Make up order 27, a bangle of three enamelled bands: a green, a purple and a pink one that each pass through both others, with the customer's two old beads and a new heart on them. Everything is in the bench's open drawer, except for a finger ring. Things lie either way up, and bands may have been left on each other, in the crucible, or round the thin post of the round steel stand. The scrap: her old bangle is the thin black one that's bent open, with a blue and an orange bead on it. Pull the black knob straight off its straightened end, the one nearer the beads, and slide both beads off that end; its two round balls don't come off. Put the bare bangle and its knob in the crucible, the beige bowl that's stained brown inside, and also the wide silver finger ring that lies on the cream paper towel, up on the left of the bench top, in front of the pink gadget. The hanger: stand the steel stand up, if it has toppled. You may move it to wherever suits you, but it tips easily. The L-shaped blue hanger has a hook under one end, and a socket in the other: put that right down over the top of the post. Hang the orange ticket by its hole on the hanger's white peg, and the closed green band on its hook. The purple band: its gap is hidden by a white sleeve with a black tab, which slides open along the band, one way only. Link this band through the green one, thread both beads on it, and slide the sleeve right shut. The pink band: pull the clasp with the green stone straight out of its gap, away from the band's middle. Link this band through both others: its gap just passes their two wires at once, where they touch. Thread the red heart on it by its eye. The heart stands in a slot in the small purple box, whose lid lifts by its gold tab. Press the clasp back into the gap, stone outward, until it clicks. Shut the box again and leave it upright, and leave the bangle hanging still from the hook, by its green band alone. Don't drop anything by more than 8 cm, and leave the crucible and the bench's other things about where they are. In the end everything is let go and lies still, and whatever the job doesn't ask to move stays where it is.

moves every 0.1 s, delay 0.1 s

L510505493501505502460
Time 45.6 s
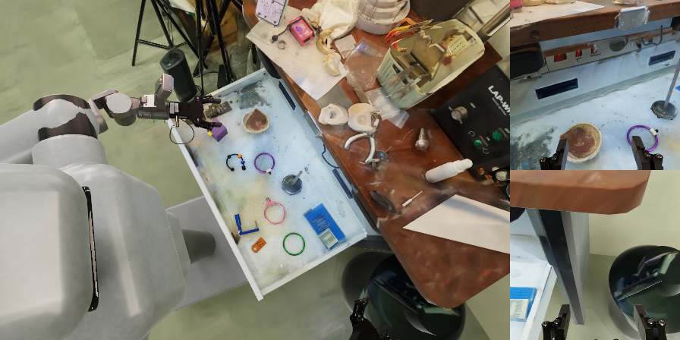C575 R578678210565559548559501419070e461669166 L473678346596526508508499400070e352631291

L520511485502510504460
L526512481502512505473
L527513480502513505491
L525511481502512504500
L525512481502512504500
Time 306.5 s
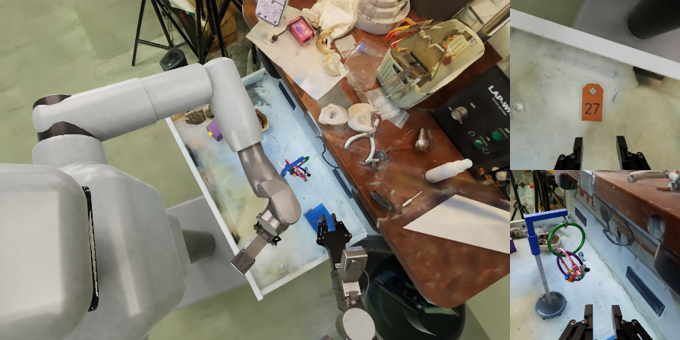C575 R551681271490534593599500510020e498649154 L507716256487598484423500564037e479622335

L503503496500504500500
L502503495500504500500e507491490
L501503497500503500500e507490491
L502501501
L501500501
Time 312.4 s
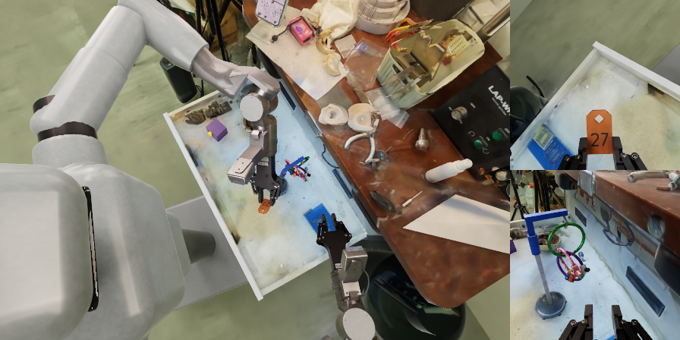C575 R551681271490534593599500510020e498649155 L508677278505566425410536525026e436614370

L505484525483489499490
L504486525483489500490
L504488525484489500490
L504489525484490500490
L504490524483490500490
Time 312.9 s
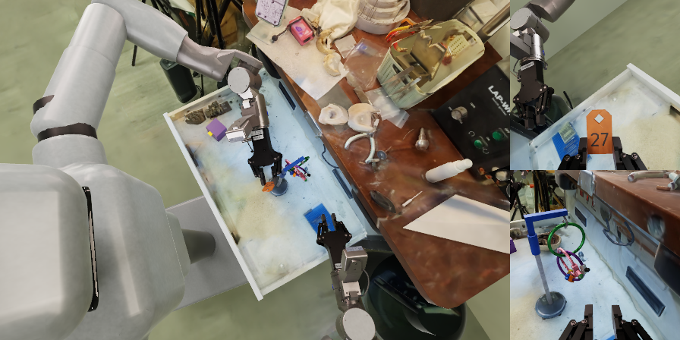C575 R551681271490534593599500510020e498649155 L510668290521540411408540496026e422614372

L504492524483490501490
L503492524483490501490
L501500529484489500490e488511498
L500508533485488500490e488513497
L500519528488490501490
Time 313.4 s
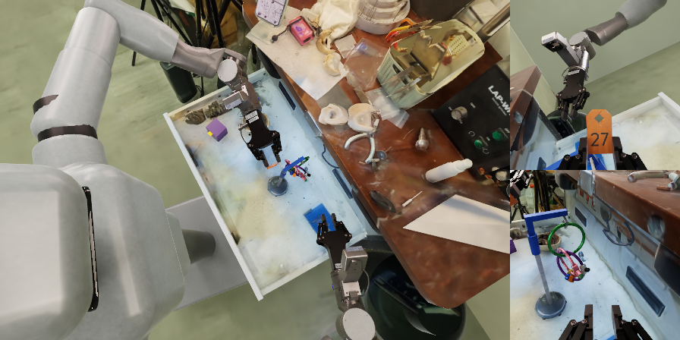C575 R551681271490534593599500510020e498649155 L511663304540508409413534465026e416618371

L500524519491493501490
L500522512493495500490
L499519510495497500490
L500515508496497501490
L500510505497498501490e498513495
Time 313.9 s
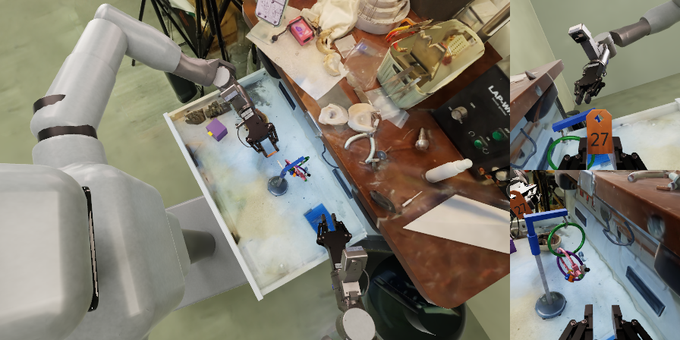C575 R551681271490534593599500510020e498649155 L511672313549495413418529451026e417625369

L502507500498499500490e497513495
L506505499498498500490
L505505498498498500490
L504504499
L504504498498499500490
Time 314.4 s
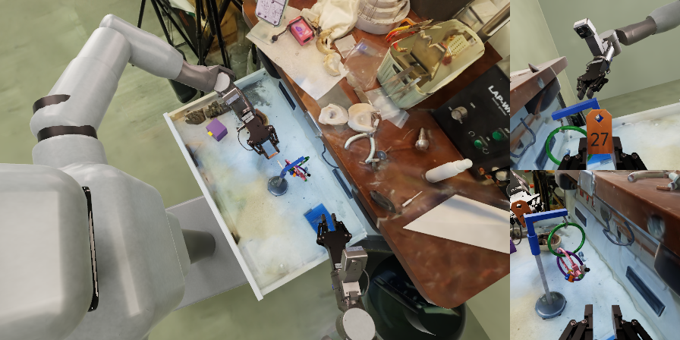C575 R551681271490534593599500510020e498649155 L512675312551492415418526448026e417630367

L504504498e499512495
L503504498498499499490e498512494
L503501500
hold
L501499501
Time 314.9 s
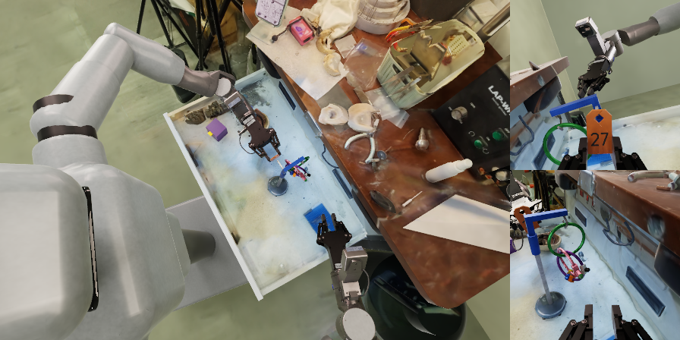C575 R551681271490534593599500510020e498649155 L514678311552490415419525447026e417634366

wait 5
L502500498
L504500496501499501490
L503500496
hold
hold
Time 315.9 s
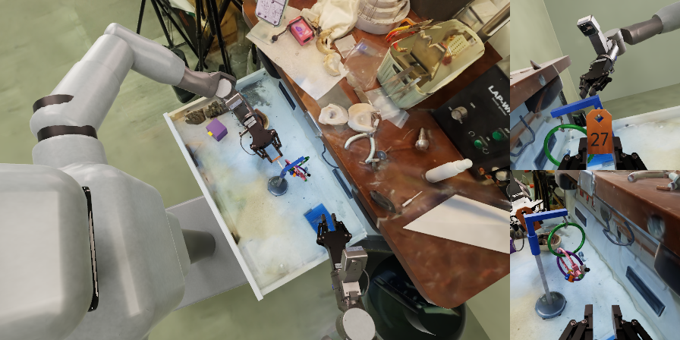C575 R551681271490534593599500510020e498649155 L515678310554490416420525446026e417634366

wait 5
L501501499
L501501498
hold
hold
hold
hold
L501501499
L501501498
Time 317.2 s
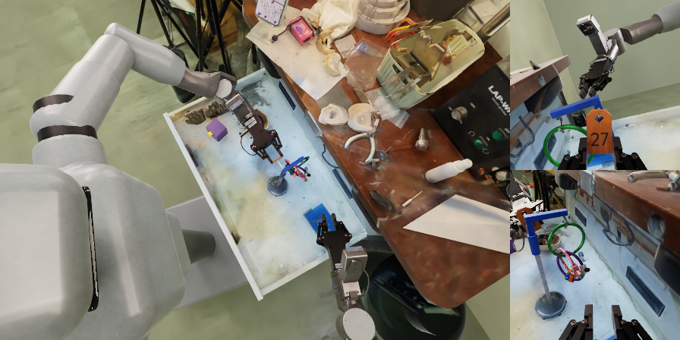C575 R551681271490534593599500510020e498649155 L515678310553491416420525446026e418634366

hold
hold
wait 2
L501500498
L503501496
L502500496
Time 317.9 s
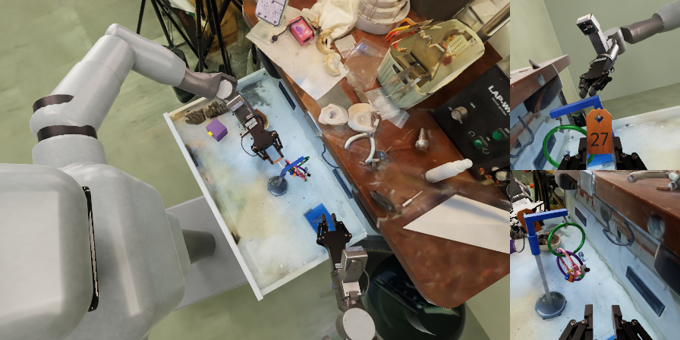C575 R551681271490534593599500510020e498649154 L516678309554491416420525446026e418634365

L503500496
L503500495
L503500496e497508496
L503500497e496509495
L503500496
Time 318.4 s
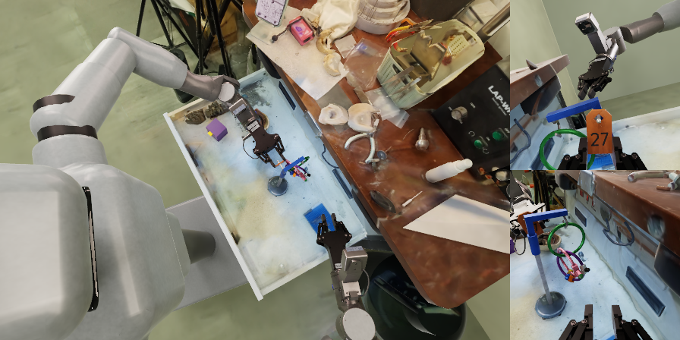C575 R551681271490534593599500510020e498649154 L517678307553491416420526446026e418636364

L502501497
hold
hold
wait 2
L500500500500500500514
L500500500500500500510
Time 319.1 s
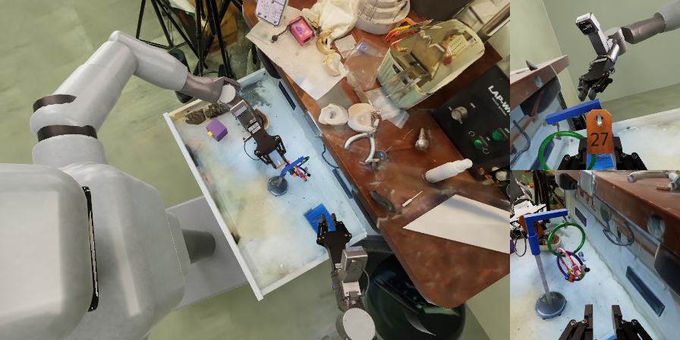C575 R551681271490534593599500510020e498649154 L518678306553491416420526446027e418637364

L500500500500500500507
hold
hold
hold
hold
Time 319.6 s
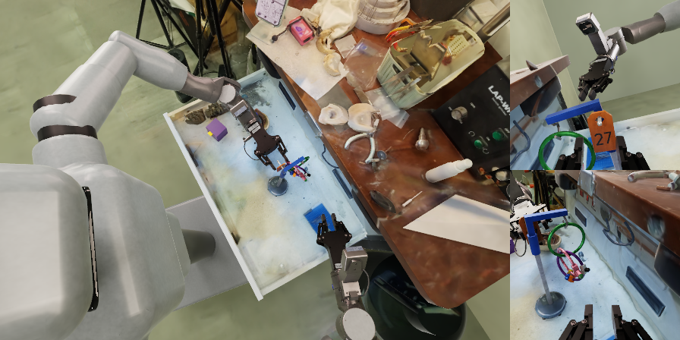C575 R551681271490534593599500510020e498649154 L518678306553491416420526446035e418637364

hold
hold
hold
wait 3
L494499509
L488498517
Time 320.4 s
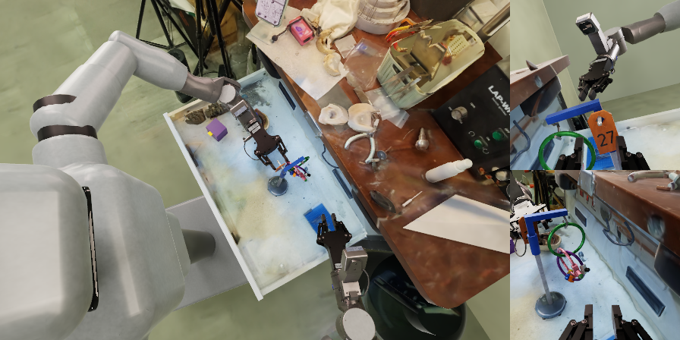C575 R551681271490534593599500510020e498649154 L518678306553490416420525446035e418637364

L485499523
L486500521
L489500518e488500499
L491500515e489503498
L495499511
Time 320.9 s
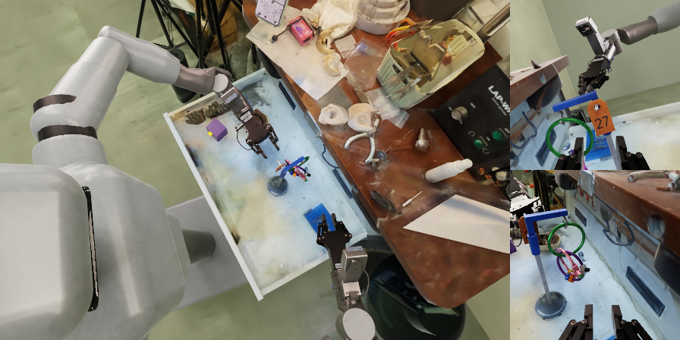C575 R551681271490534593599500510020e498649154 L511677315553491416419526447035e413635365

L495501508
L495501507
L496501508
L497500507
L497500507e495504498
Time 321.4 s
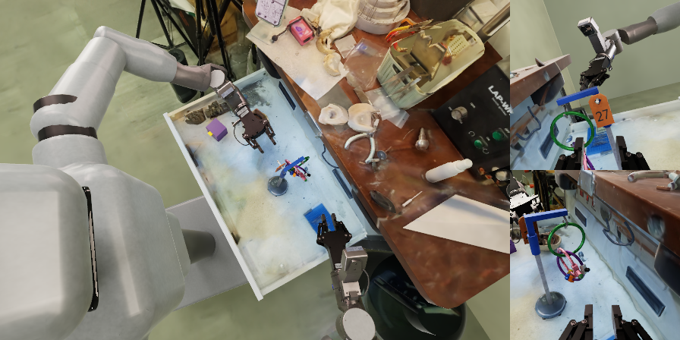C575 R551681271490534593599500510020e498649154 L509678319553491416419525446035e412635365

L496501507e494505497
L497501506
L498500504
L499500502
hold
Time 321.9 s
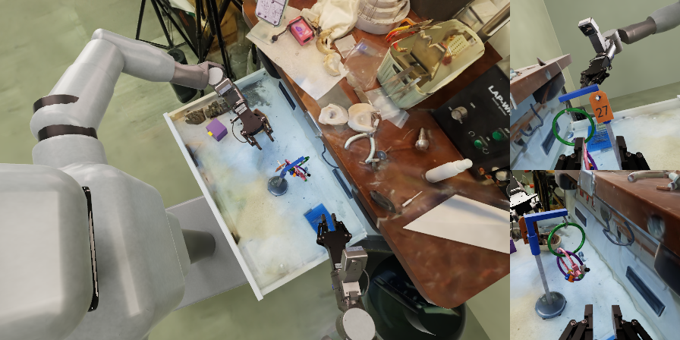C575 R551681271490534593599500510020e498649155 L507678321553491416420525446035e410636364

hold
hold
hold
hold
hold
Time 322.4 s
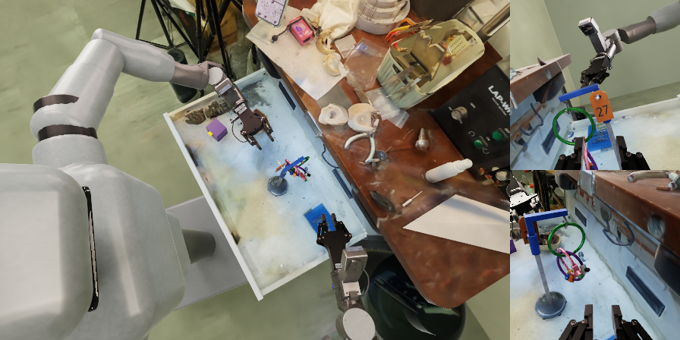C575 R551681271490534593599500510020e498649155 L507678321553491416420525446035e410636364

hold
hold
hold
hold
hold
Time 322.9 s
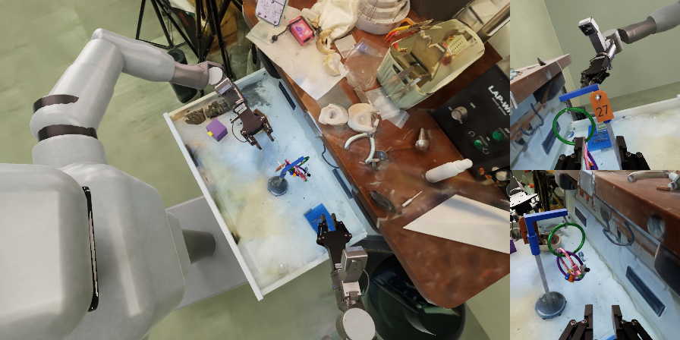C575 R551681271490534593599500510020e498649155 L507678321553491416420525446035e410636364

hold
hold
hold
hold
hold
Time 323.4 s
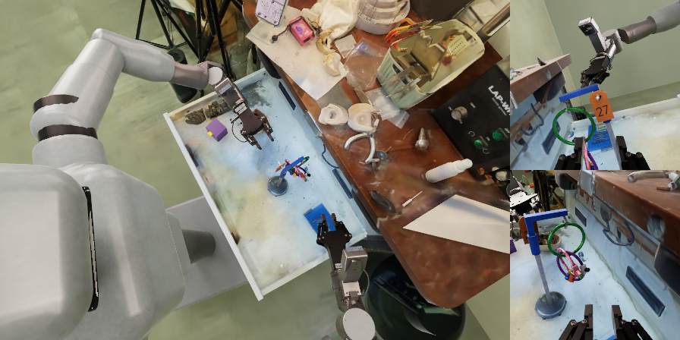C575 R551681271490534593599500510020e498649155 L507678321553491416420525446035e410636364

done
